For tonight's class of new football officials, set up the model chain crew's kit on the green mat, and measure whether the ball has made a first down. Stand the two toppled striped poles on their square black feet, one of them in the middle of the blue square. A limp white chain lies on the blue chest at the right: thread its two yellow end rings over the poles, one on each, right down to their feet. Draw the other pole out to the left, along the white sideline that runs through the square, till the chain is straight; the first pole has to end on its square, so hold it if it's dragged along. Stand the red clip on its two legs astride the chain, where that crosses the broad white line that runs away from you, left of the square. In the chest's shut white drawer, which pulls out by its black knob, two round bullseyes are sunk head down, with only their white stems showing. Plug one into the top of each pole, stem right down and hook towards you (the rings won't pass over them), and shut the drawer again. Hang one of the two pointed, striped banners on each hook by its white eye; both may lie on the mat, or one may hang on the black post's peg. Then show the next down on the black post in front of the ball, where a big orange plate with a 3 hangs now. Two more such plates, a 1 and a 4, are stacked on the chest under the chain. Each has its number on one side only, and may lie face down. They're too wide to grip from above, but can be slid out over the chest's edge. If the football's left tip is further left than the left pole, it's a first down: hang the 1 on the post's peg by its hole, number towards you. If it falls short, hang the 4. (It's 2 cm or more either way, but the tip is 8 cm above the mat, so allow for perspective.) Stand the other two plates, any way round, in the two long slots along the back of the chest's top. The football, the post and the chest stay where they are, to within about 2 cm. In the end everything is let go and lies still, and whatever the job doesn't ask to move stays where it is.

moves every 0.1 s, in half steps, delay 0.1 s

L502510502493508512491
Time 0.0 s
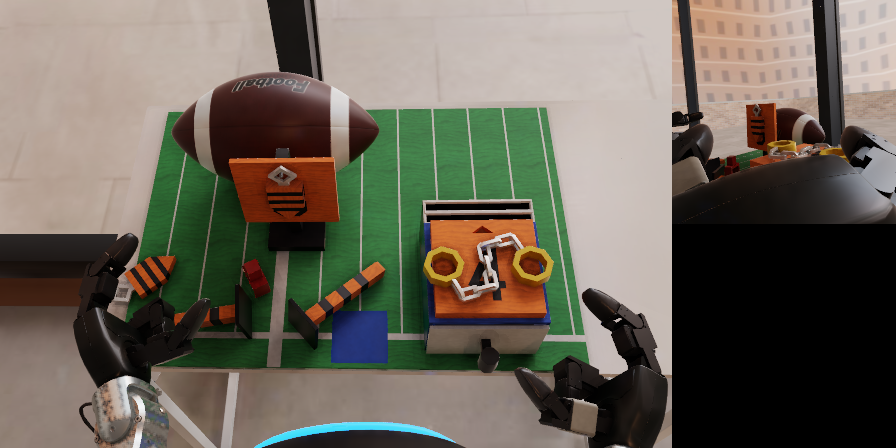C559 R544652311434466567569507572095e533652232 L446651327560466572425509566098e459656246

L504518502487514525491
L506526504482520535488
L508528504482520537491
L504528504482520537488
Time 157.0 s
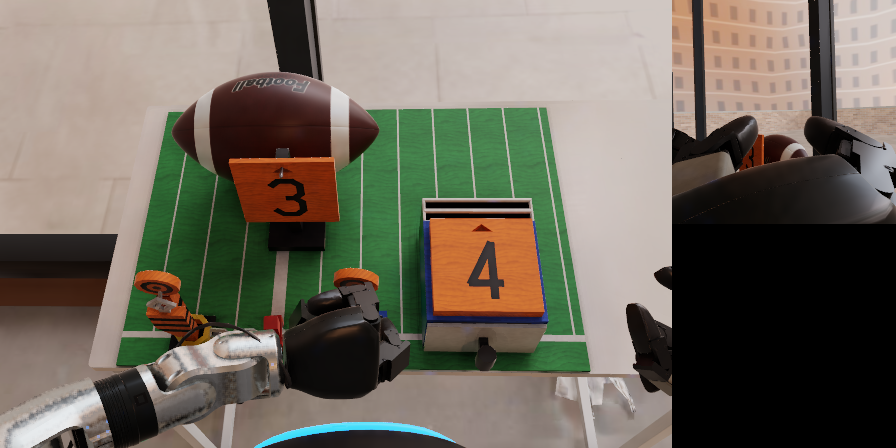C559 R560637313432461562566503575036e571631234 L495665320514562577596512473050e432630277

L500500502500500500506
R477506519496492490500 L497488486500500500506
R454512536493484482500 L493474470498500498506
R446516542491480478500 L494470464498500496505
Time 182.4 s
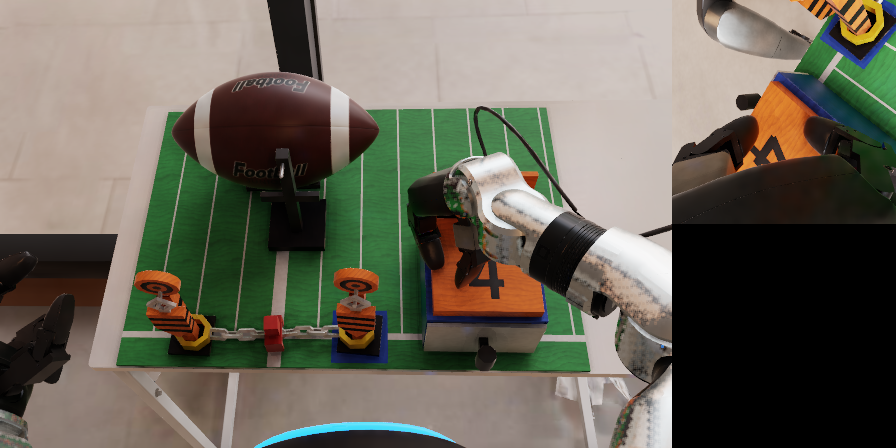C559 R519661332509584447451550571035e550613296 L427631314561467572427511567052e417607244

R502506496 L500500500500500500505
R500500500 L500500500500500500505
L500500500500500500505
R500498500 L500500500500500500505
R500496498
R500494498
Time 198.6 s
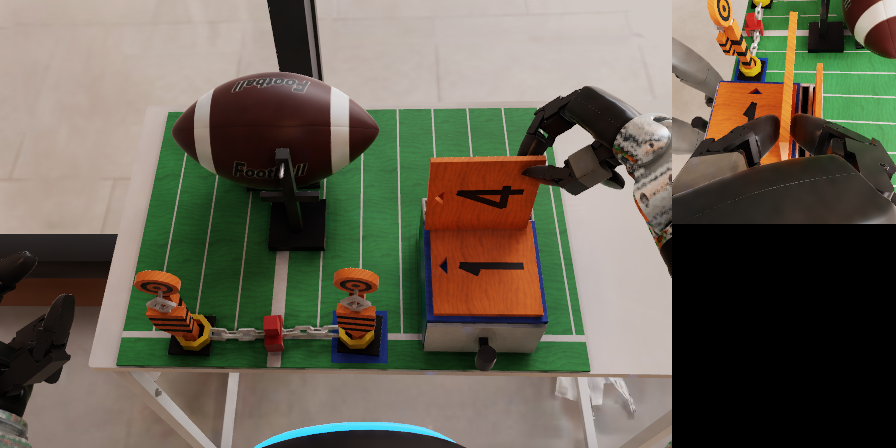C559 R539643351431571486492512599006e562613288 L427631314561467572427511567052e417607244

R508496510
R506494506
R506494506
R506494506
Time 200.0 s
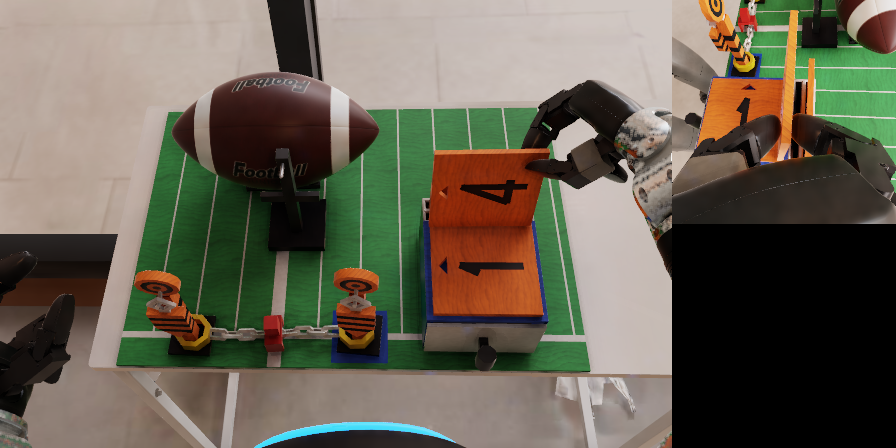C559 R540643353432573488494510599006e561613289 L427631314561467572427511567052e417607244

hold
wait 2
R502502502512500501498
R504504502524502499498
R502504502524502499498
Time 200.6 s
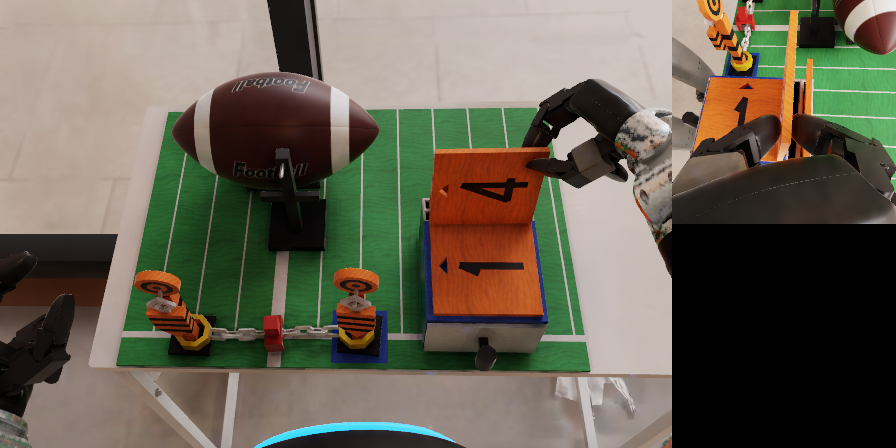C559 R540642353432573490494508599006e561613289 L427631314561467572427511567052e417607244

R496500502520500501498
R496500502510500502498
hold
hold
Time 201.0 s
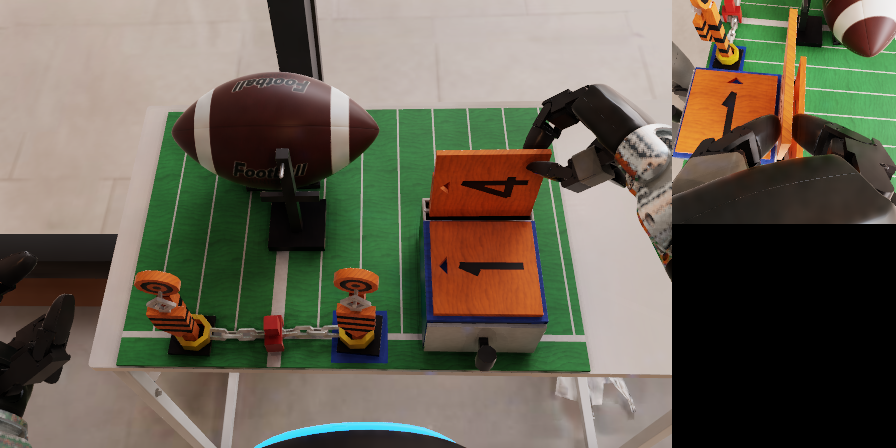C559 R541643353433574500495496600006e564615286 L427631314561467572427511567052e417607244

hold
hold
hold
hold
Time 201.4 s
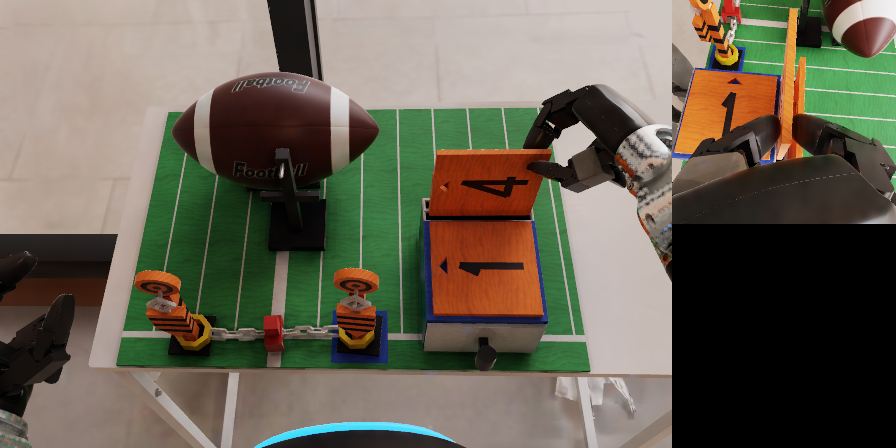C559 R541643353433574500495496600006e564615286 L427631314561467572427511567052e417607244

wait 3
R500502502
R500506502
R502512502
R500516502
R500518500
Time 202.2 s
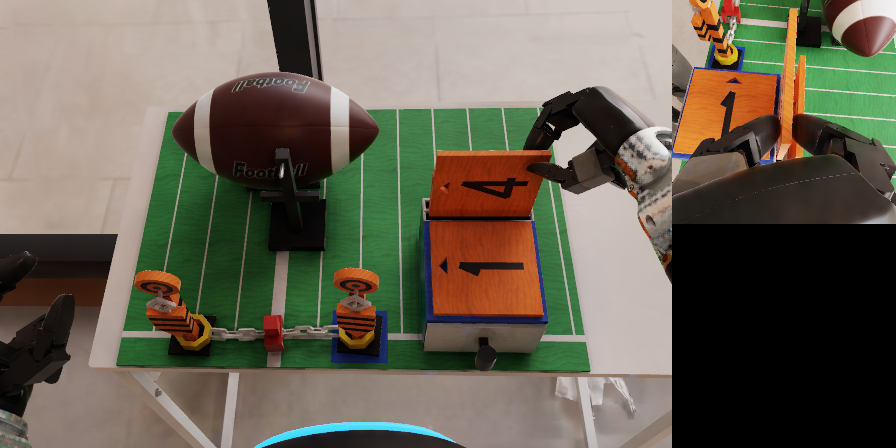C559 R541644353432573500495496600006e564616286 L427631314561467572427511567052e417607244

R498514500
R500516500
R498518500
R500516500
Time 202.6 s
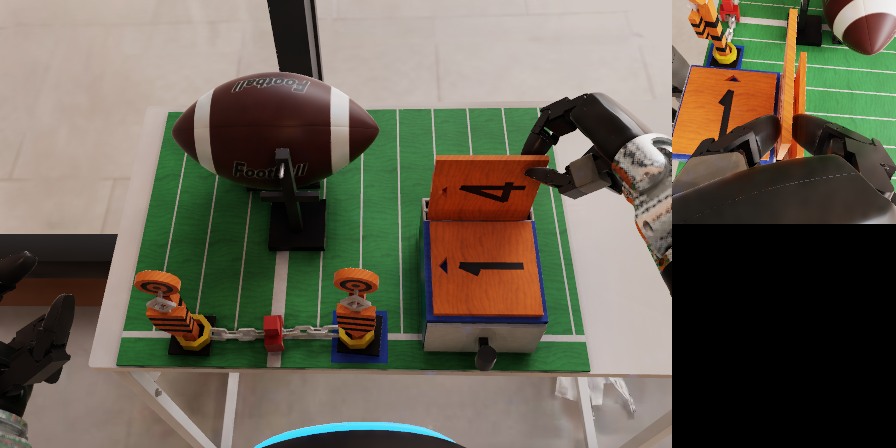C559 R541646353432573500495496600006e564617286 L427631314561467572427511567052e417607244

R500516500
R500518500
R500518500
R500520500
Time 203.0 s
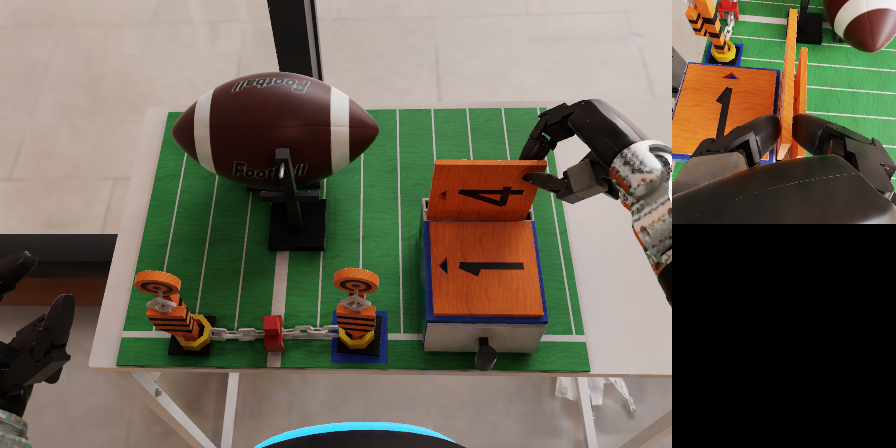C559 R541648353431573500496496600006e563618286 L427631314561467572427511567052e417607244

R500520500
R500518500
R500516498
R500512498
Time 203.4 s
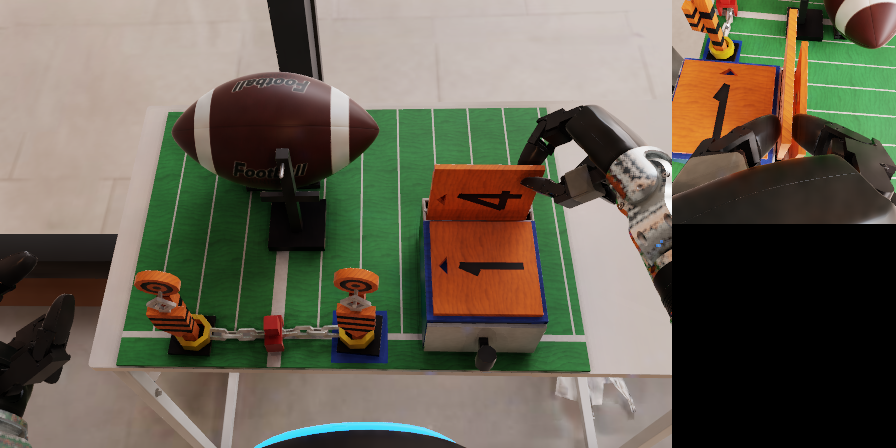C559 R541650354431572500496496600005e563619286 L427631314561467572427511567052e417607244

R500508498
R498506500
R500506500
R500506500
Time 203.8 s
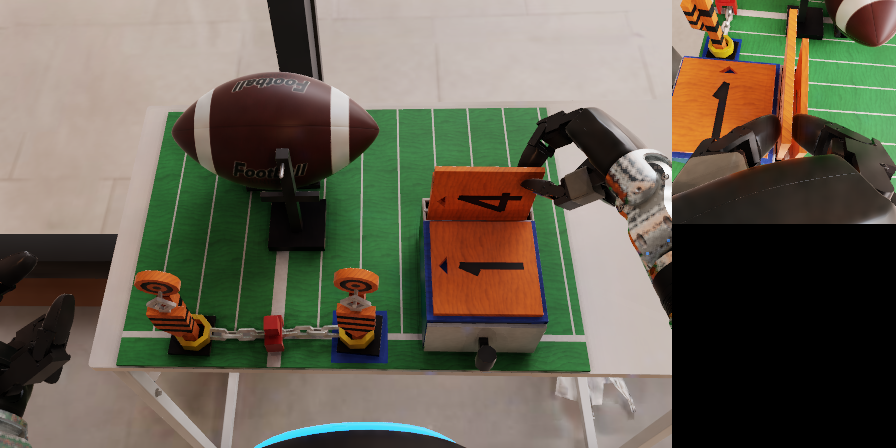C559 R541651353431573500496496600005e563620286 L427631314561467572427511567052e417607244

R500502500
hold
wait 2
R498498500502500500528
R498498500502500500528
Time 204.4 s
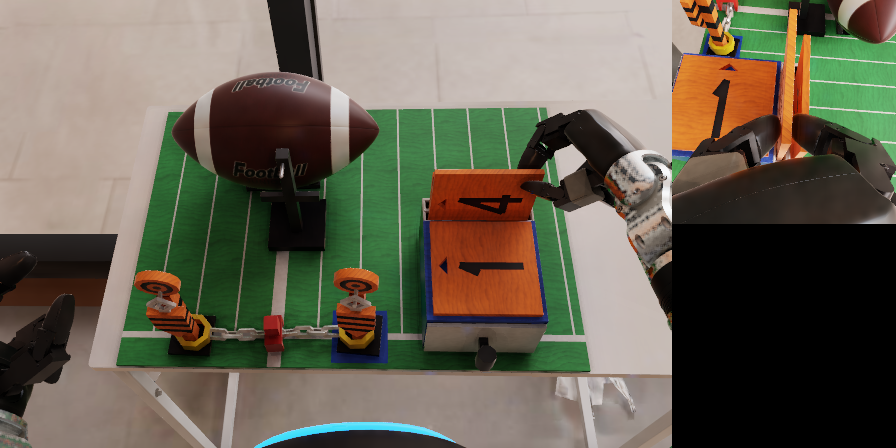C559 R541652353432573500495496600006e562620286 L427631314561467572427511567052e417607244

R498498500500500500522
R504502500500500500515
R504502500500500500510
R502500500500500500508
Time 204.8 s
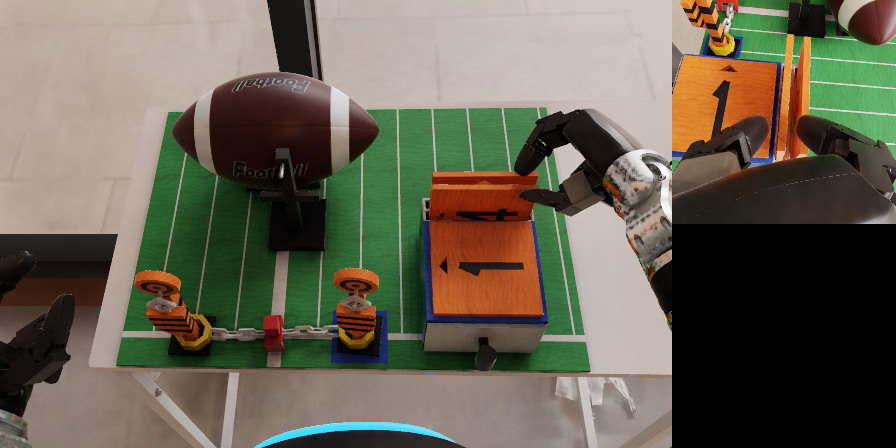C559 R541652353432573500495496600022e562620286 L427631314561467572427511567052e417607244

R500500498500500500506
R500502498500500500505
R500500500500500500505
R500502500500500500505
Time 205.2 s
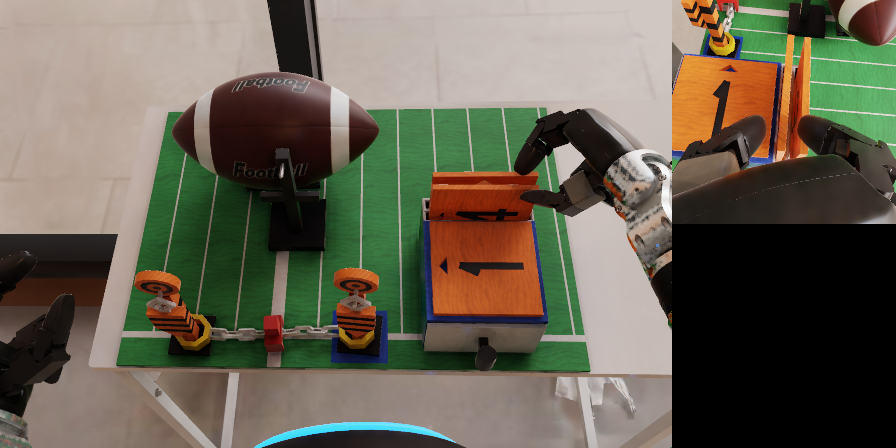C559 R541652353432573500495495600024e563619286 L427631314561467572427511567052e417607244

R508482498500500498505
R514462499
R506460492496492494505
R492468490494488490505
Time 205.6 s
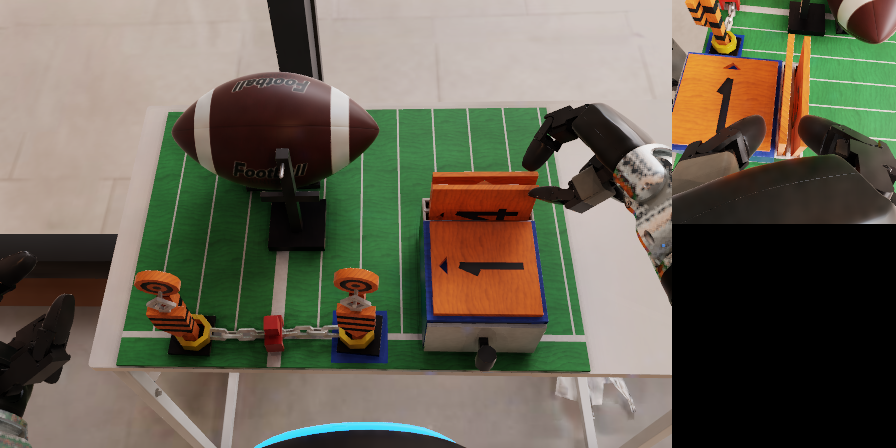C559 R542650353433574500495496600024e563618286 L427631314561467572427511567052e417607244

R477486479491480482507
R467500470487476473507
R458506462487472469508
R458508460487472467507
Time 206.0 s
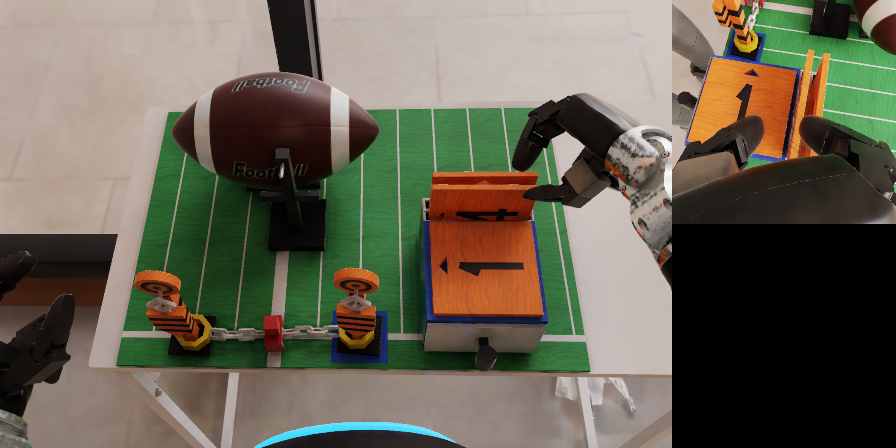C559 R538646349442581488482502598027e564614286 L427631314561467572427511567052e417607244

R458512456487472467509
R460514456487472467508
R464520454489472467509
R466524452491472468507
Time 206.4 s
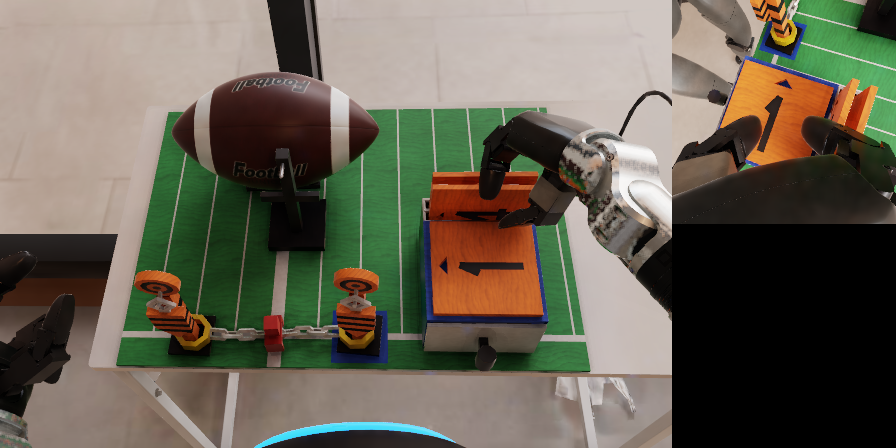C559 R530647342461588473467514593031e563612287 L427631314561467572427511567052e417607244

R468530454491472470507
R472530463493476474506
R479526471495480478506
R485522481495484482505
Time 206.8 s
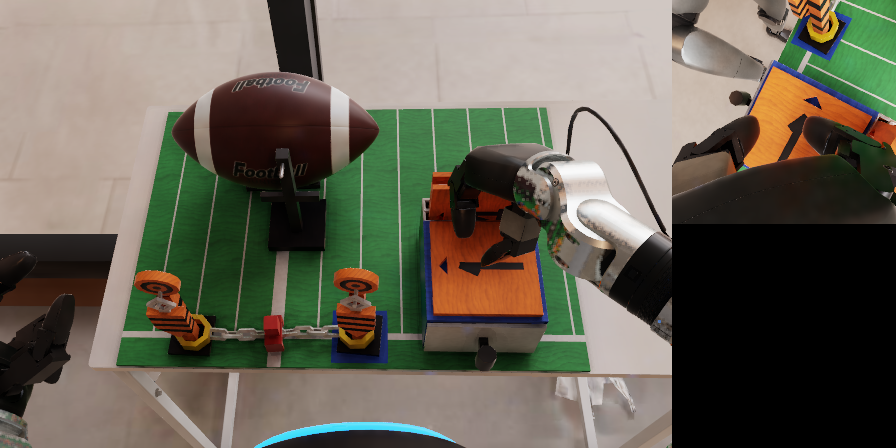C559 R525652334481591464456525586033e562612288 L427631314561467572427511567052e417607244

R486520489497486484505
R490518496499490486505
R494516498499492488500
R494512498498494490500
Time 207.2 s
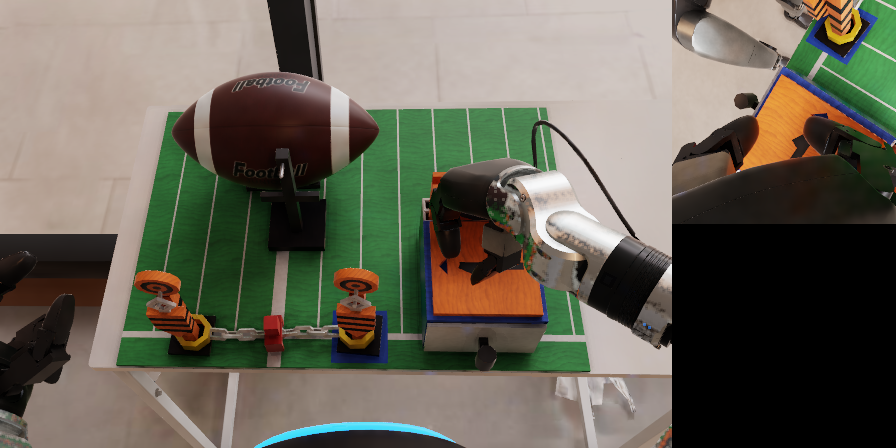C559 R522656332492591460451531581034e560612290 L427631314561467572427511567052e417607244

R494512502498494490500
R494512504500494490500
R496512506500494490500
R500506504500496494500
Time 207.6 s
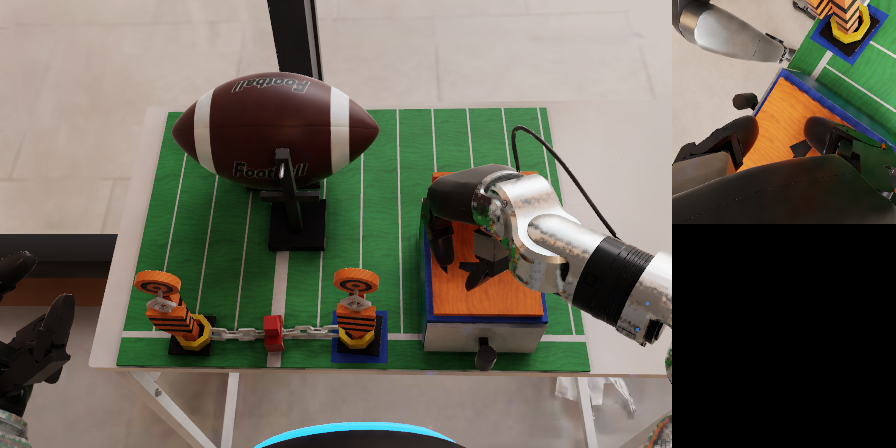C559 R521659331498591459449535579035e558613291 L427631314561467572427511567052e417607244

hold
R500498504
R502498504
R500498504
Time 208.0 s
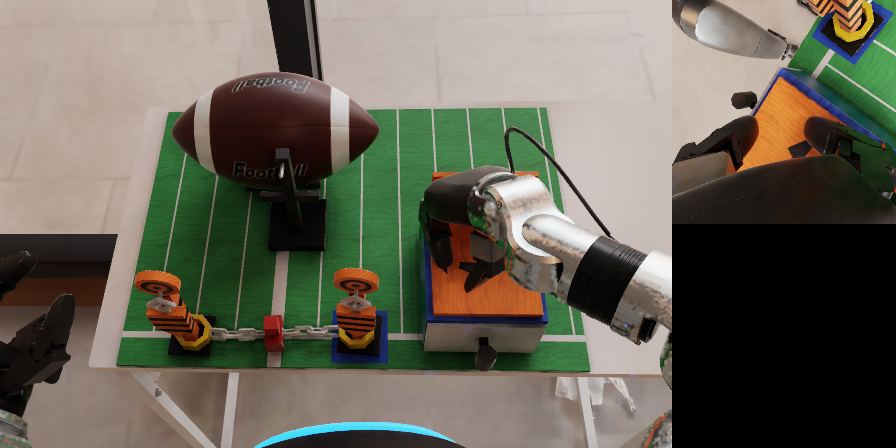C559 R521660331500591458449536578035e557613292 L427631314561467572427511567052e417607244

hold
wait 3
R500504500
R500510500
R500512500
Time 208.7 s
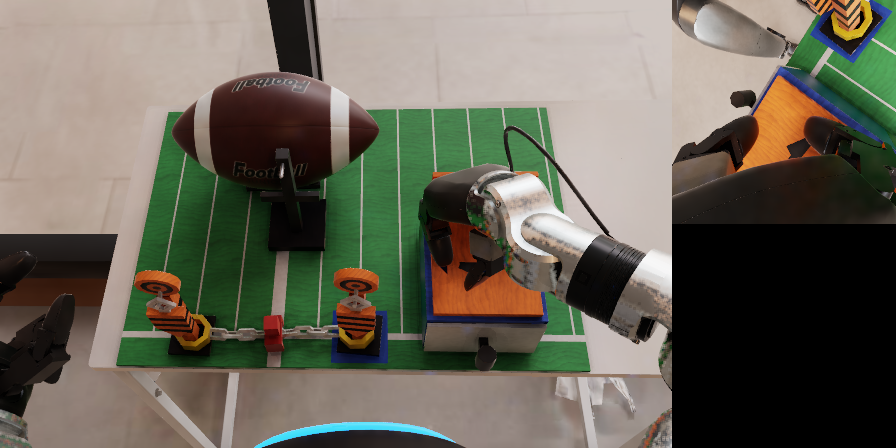C559 R521659332501591459449536578035e557613292 L427631314561467572427511567052e417607244

R502518500
R502520498
R502518498
R502518498
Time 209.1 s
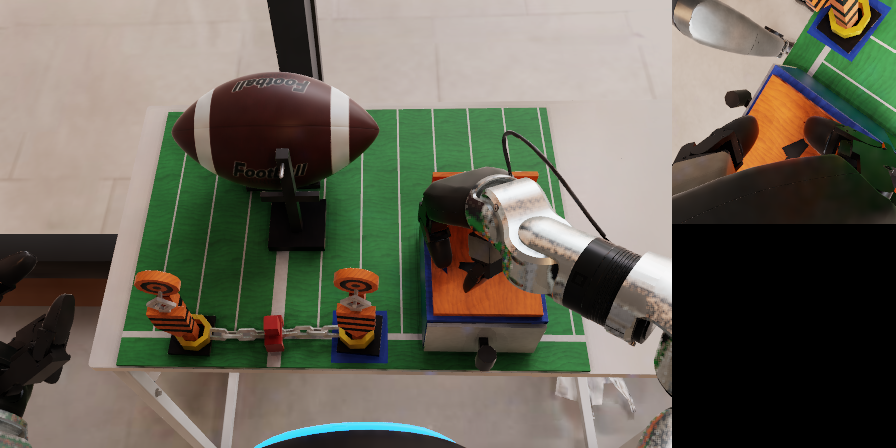C559 R521661332501591459449535578035e557614292 L427631314561467572427511567052e417607244

R502520498
R500516496
R502512498
R500500500
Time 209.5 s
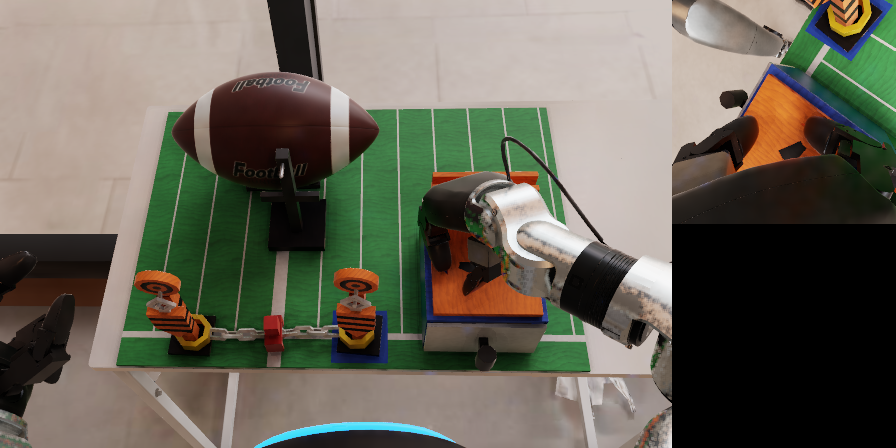C559 R521663332501591459449535578035e556615292 L427631314561467572427511567052e417607244

hold
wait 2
R506506498
R514508499
R526510497
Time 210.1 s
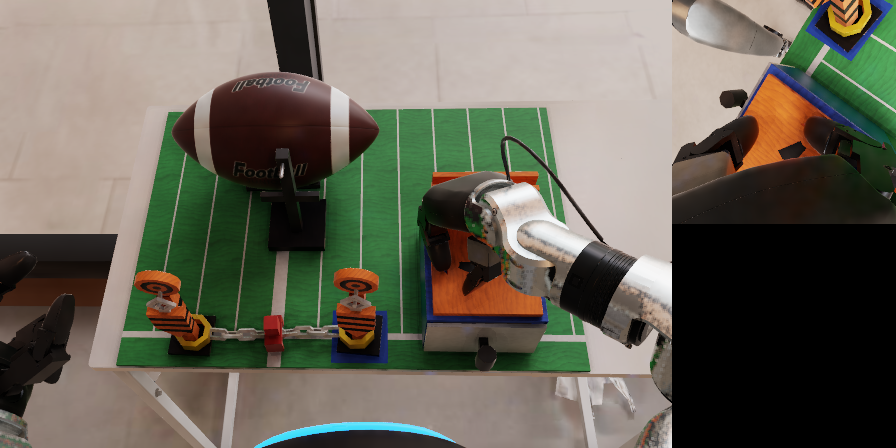C559 R521663332501591459448535578035e557615292 L427631314561467572427511567052e417607244

R536510496
R542510496
R540510494
R536510494
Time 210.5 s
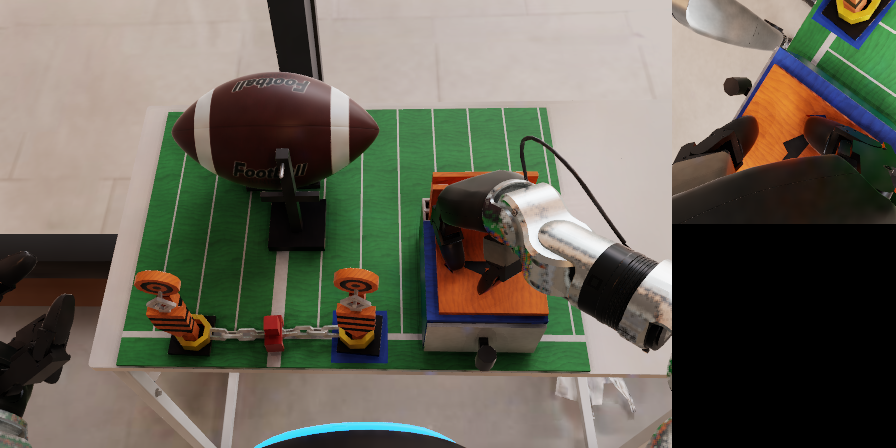C559 R525663333501592460447534578035e559615290 L427631314561467572427511567052e417607244

R532510493
R528510493
R528510493
R526510493
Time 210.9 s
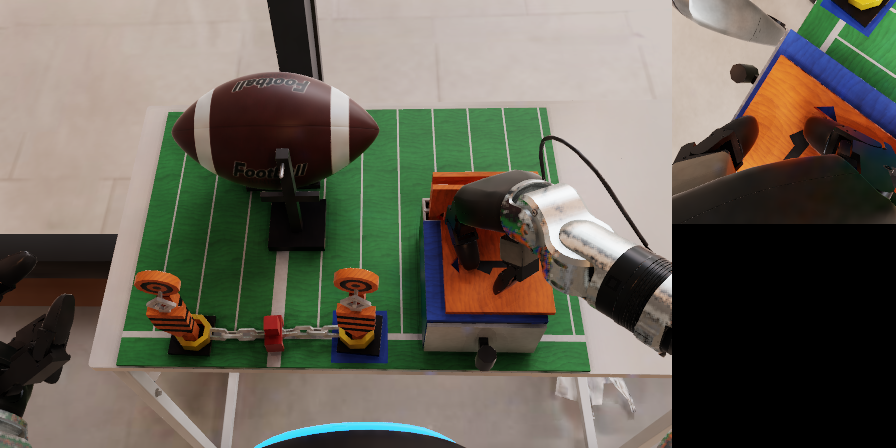C559 R529663332501592461447534578035e561614289 L427631314561467572427511567052e417607244

R524510491
R522510491
R518510493
R512510493
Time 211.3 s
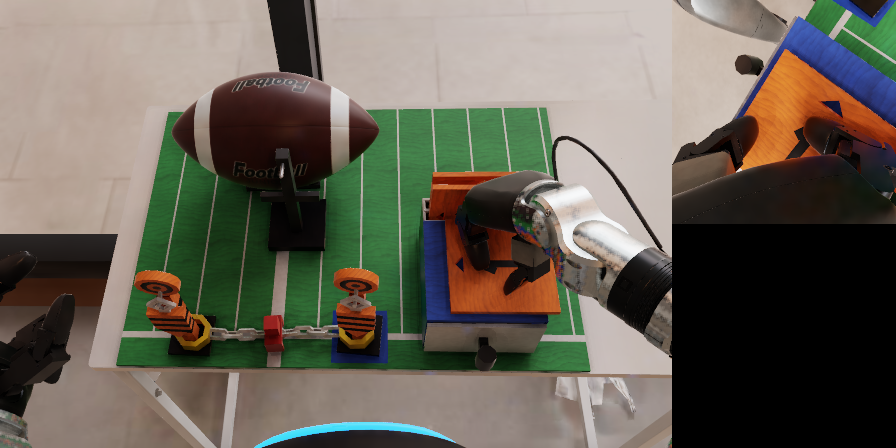C559 R531663332501592461447534578035e562614288 L427631314561467572427511567052e417607244

R510510492
R510510492
R510510492
R510510492
R510508492
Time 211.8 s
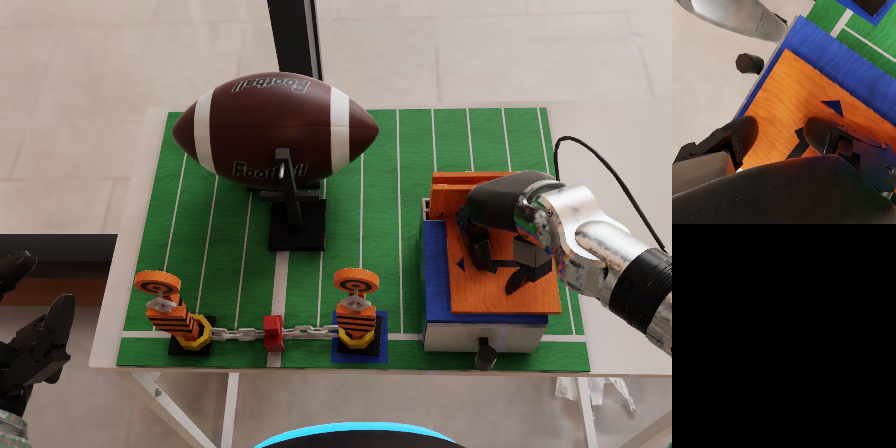C559 R532663332501592461447534578035e562614288 L427631314561467572427511567052e417607244

R508508492
R508508492
R506508494
R506508494
R512510493498500500500
R518512493
R535512488500500500500
R545512484
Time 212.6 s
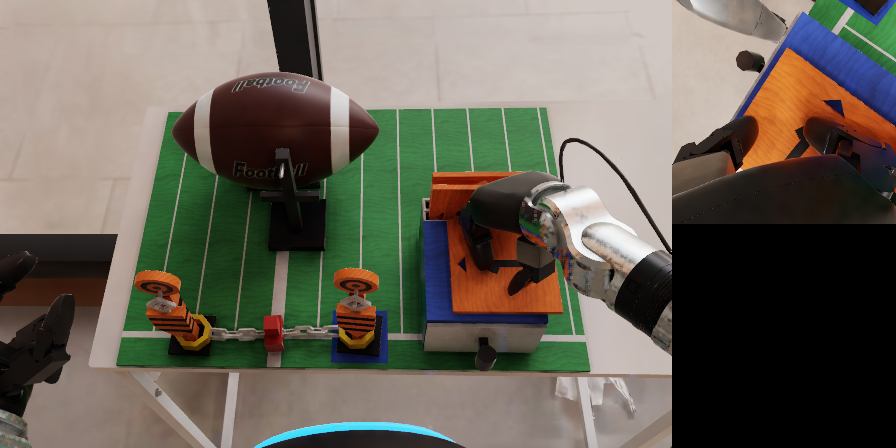C559 R533663332500593462446532578035e563614287 L427631314561467572427511567052e417607244

R543512482
R533512481494502498500
R529512481494502498500
R529512483494502498500
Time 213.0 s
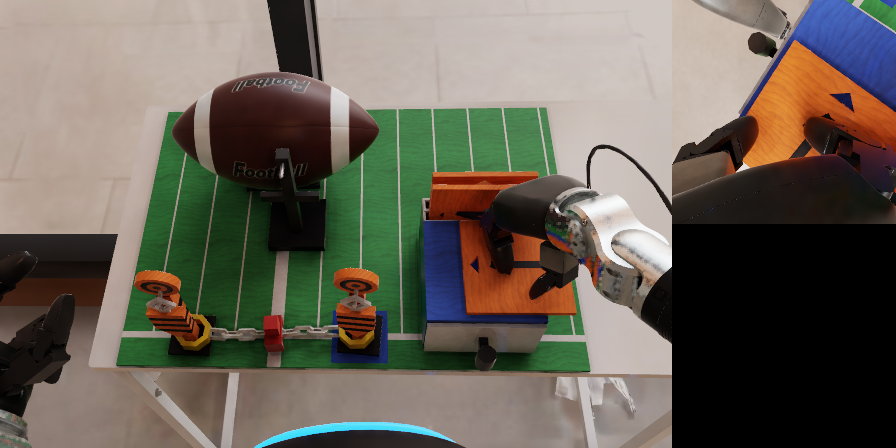C559 R538663331499593464446530579035e566613284 L427631314561467572427511567052e417607244

R527512483494502496500
R525512483494502496500
R527512483494502496500
R525512483494502498500
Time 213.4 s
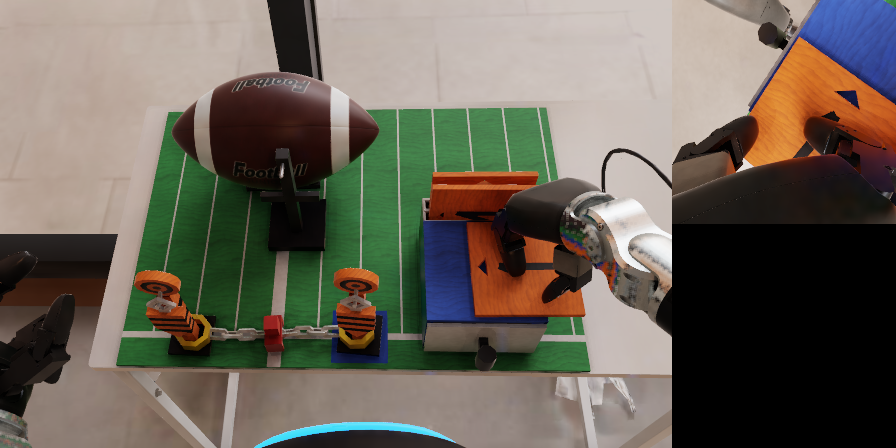C559 R541663330500593464446530579035e568612283 L427631314561467572427511567053e417607244

R521512485494502498500
R517512487492504498500
R513512489492504498500
R513512489492504498500
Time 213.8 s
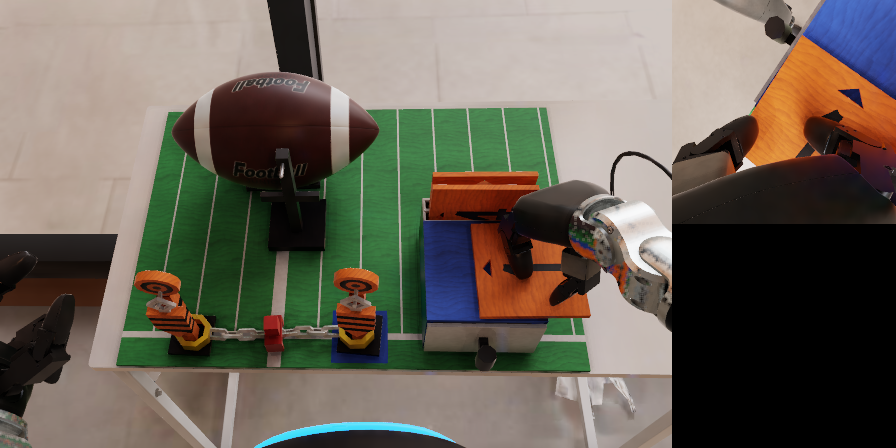C559 R543663329500593464445530578035e568612282 L427631314561467572427511567053e417607244

R510512490494504498500
R510512490494504498500
R510512490494504498500
R510512490494504498500
R510512490494504498500
R506494492496504498500
R502476496496504500500
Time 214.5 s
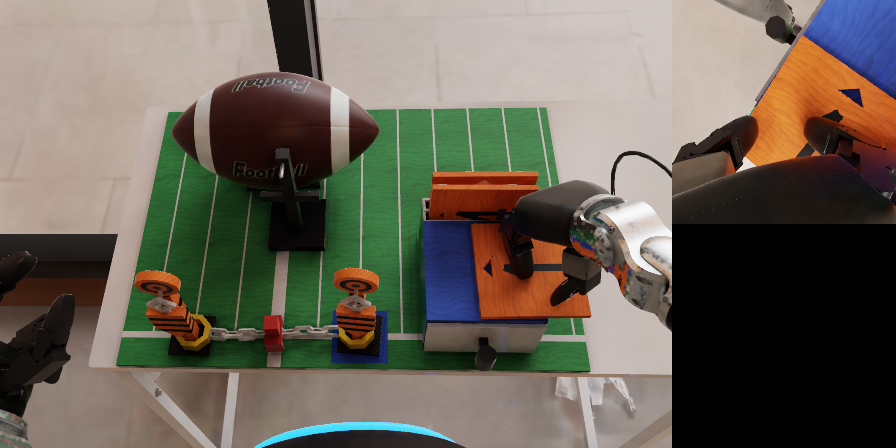C559 R543663329500593464445530578035e569612282 L427631314561467572427511567053e417607244

R498468498494508506500
R486462507497512516500
R488468505493520524500
R494474502487528525500
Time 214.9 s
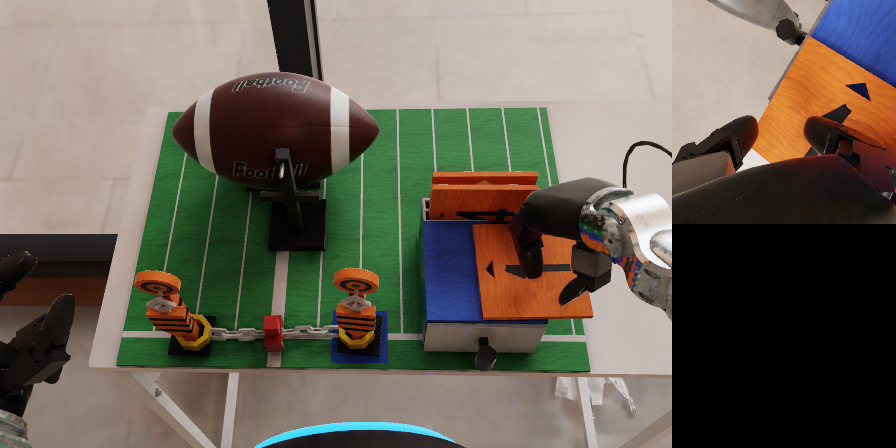C559 R544660328496591459450534580035e569611281 L427631314561467572427511567053e417607244

R500480498483532527500
R506486492481534527500
R511488486481534527500
R513486485483534527500
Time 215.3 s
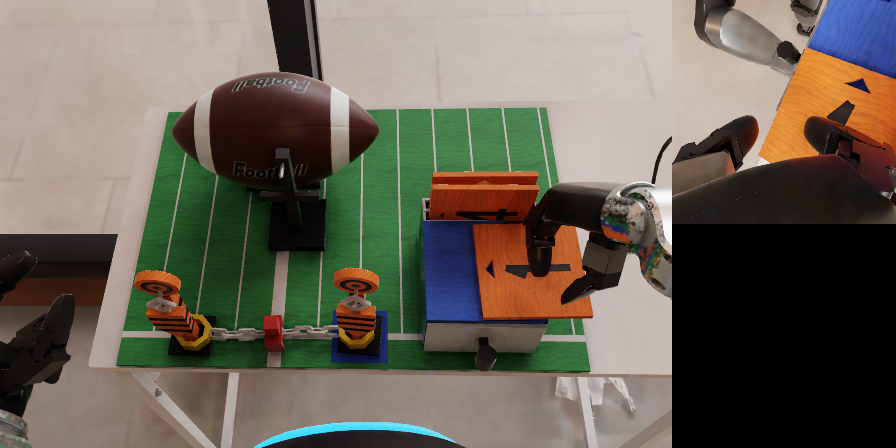C559 R545658327476584452461537584035e570611280 L427631314561467572427511567053e417607244

R515486481483536527500
R517486479481536527500
R517486477481536527500
R517486477483536527500
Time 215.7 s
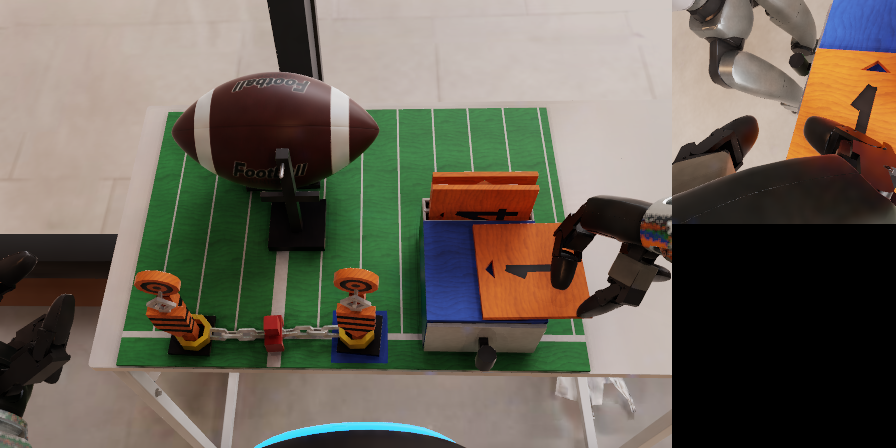C559 R549658323457575449473543586035e572610277 L427631314561467572427511567053e417607244

R519488477483536525500
R517488477483536525500
R515490479481536523500
R515492479481538523500
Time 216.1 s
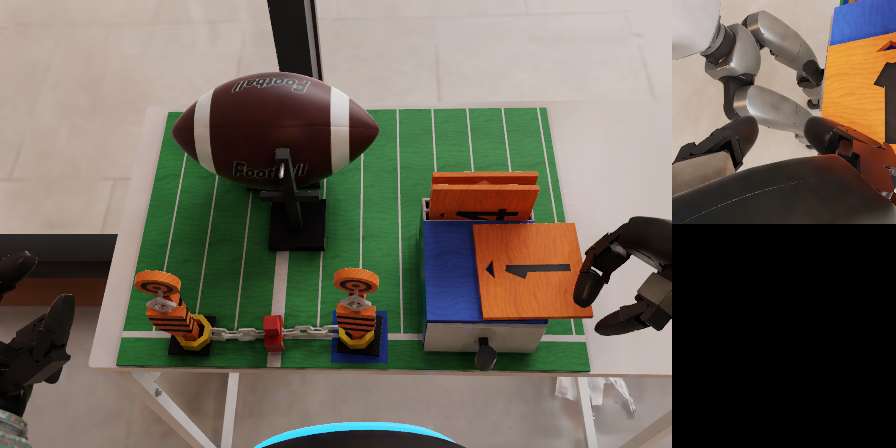C559 R554657318435560453486552584035e574609272 L427631314561467572427511567053e417607244

R513494483481536523500
R513496485481536523500
R511500488481536523500
R512502491481538523500
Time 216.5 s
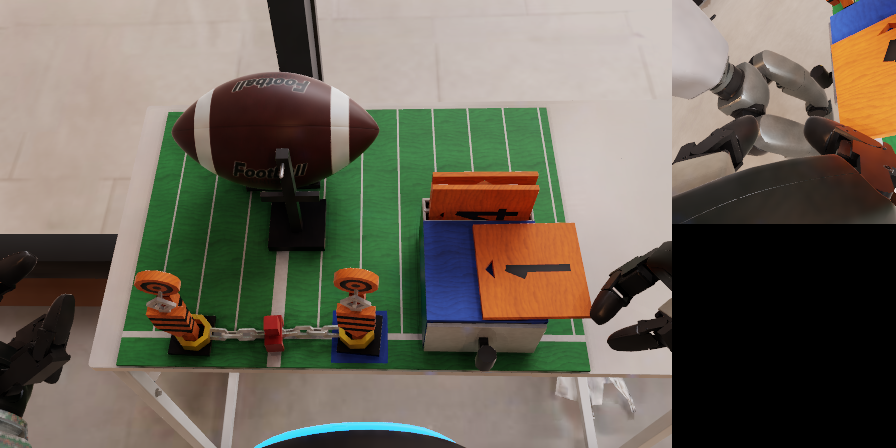C559 R556657314420545461497562579035e575608269 L427631314561467572427511567053e417607244

R510504492479538523500
R510504494479536523500
R508508496479536523500
R506512498479536525500
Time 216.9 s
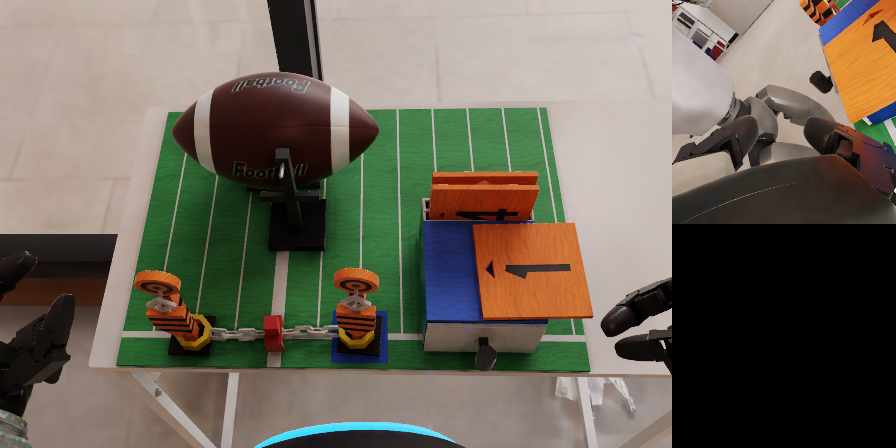C559 R559659312408530474504572569035e576610269 L427631314561467572427511567053e417607244

R506512500477538523500
R506512502477538523500
R506512504477538521500
R504514504477536521500
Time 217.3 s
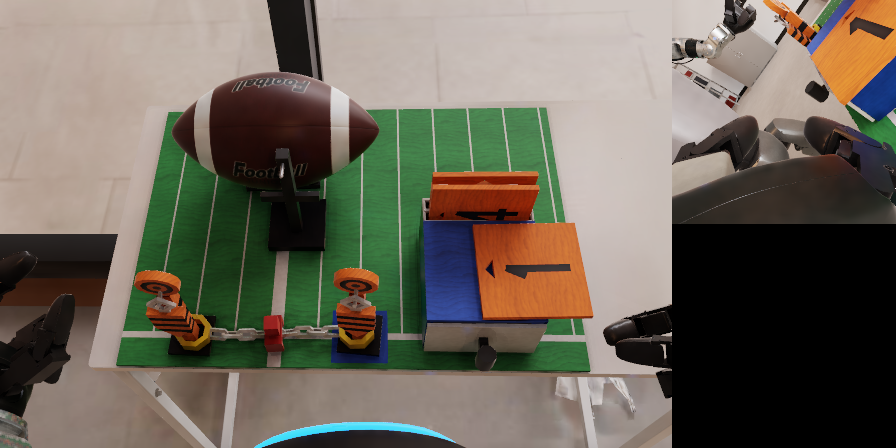C559 R559661311402515491508582557035e575613269 L427631314561467572427511567053e417607244

R502516504475538521500
R502516504475538519500
R502516506475538519500
R500516508475538519500
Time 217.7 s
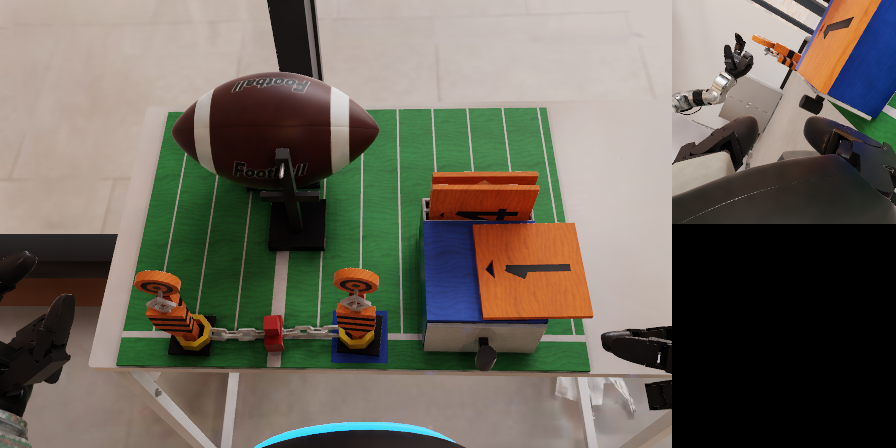C559 R559664312400505508508589545035e574616271 L427631314561467572427511567053e417607244

R498516508475538519500
R498514510475538519500
R495512512477538519500
R493512514477538521500
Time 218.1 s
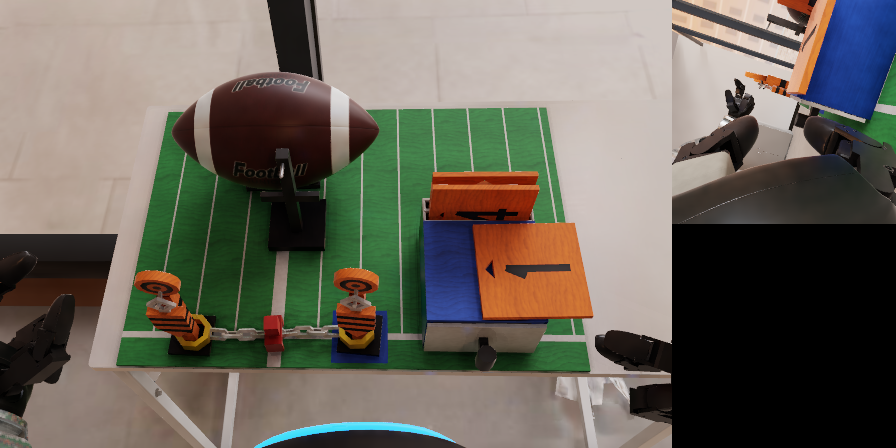C559 R559667313405497531506596528035e573620272 L427631314561467572427511567053e417607244

R493508516479538521500
R495506516479536521500
R497502512485526515500
R497502512487522513500
